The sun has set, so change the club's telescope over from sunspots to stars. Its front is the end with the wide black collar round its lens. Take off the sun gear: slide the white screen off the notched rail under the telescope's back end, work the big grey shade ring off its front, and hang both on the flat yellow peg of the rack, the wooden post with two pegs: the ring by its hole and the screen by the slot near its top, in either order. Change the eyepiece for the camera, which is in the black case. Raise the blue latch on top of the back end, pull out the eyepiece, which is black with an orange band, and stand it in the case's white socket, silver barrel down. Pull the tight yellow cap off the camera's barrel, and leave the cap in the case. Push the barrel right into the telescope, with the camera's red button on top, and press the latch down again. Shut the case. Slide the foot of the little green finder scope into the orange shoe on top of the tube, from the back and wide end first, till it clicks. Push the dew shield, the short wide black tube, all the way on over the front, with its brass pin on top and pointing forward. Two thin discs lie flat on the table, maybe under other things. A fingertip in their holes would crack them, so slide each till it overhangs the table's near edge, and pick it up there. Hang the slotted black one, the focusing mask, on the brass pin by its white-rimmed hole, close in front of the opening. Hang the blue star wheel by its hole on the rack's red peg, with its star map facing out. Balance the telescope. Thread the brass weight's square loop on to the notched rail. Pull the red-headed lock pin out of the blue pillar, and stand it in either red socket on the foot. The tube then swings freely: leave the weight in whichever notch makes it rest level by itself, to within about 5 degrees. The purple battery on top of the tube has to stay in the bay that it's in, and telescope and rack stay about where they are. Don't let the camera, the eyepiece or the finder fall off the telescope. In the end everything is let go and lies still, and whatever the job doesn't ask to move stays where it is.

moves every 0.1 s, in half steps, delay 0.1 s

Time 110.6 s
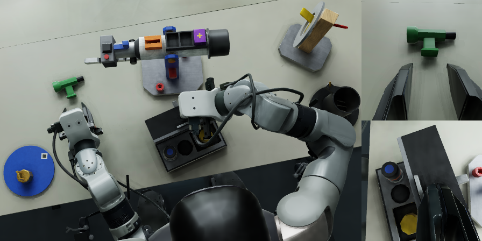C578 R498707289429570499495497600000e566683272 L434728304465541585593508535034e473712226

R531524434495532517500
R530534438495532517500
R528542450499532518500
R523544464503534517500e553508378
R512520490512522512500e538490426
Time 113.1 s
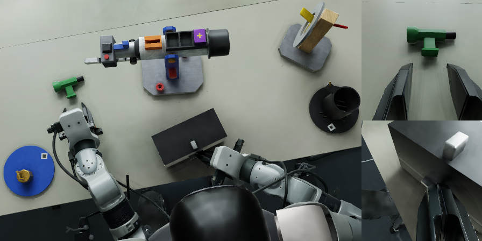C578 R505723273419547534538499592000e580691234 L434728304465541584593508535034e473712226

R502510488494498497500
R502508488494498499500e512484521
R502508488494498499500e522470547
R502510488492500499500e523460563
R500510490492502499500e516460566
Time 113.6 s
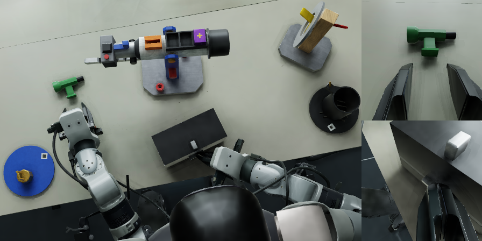C578 R505723273419548533536498593000e582688240 L434728304465541584593508535034e473712226

R500510488492502501500e510460567
R502510488492502501500e502460565
R504510489492502501500e496460564
R506512487490504498500e488462565
R506512487490504498500e482464566
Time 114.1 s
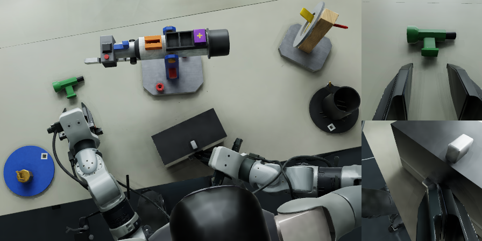C578 R505723273418548532536498593000e582679256 L434728304465541584593508535034e473712226

R509512485490504498500e474468564
R509512485490504498500e468470561
R512512490492504499500e460472562
R513512494492506499500e454474561
R516512501494506497500e446474561
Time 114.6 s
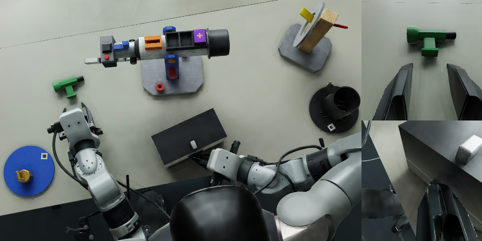C578 R503723271417547530534501594000e576673270 L434728304465541584593508535034e473712226

R520512504497508493500e439476556
R521508510499510494500
R512492521502510500500
R508494520504506499500
R499492514
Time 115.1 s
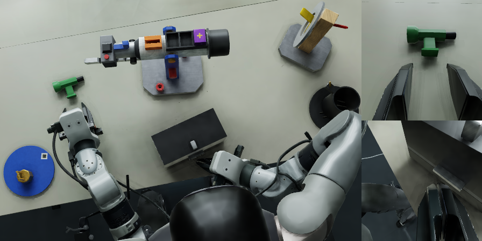C578 R506726269419551530537503593000e569671276 L434728304465541584593508535034e473712226

R501496508
R499498504
hold
R504480503504500501500 L495508517
R507460503506502503500 L488514532498500502500
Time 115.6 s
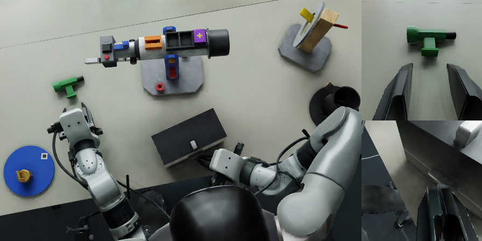C578 R506725271420550532537501593000e569668277 L434728304465540585593508534034e472711228

R514444501 L485518536
R515448495e547454464 L487518526496498499500
R514456490e551460457 L490516521
R504472489 L494510513
R496474489500492502500 L495506507
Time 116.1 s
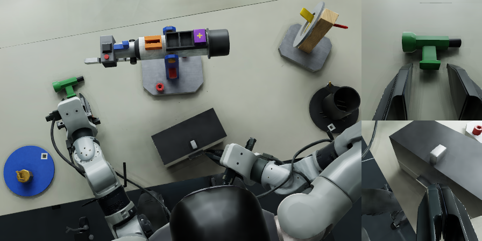C578 R510715272421549535540500591000e576660271 L432731310465542584593509535034e470711232

R499476494 L497500506
R505478495e527484462 L497498506
R507486493e530490461 L499498506
R503482496 L499498506
R499480496 L499498506
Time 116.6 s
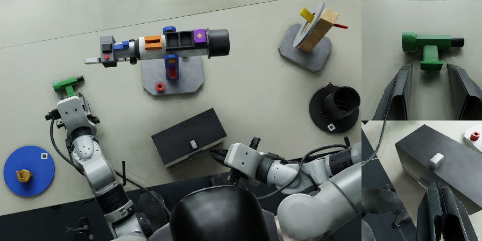C578 R512710272420549534539499592000e581656265 L432731311465542583593509535034e470711233

R501482496 L499498506
R503488494 L497500504500500500500
R501494494e512500478
R499498494e509504485
R496496499 L500500500500500500466
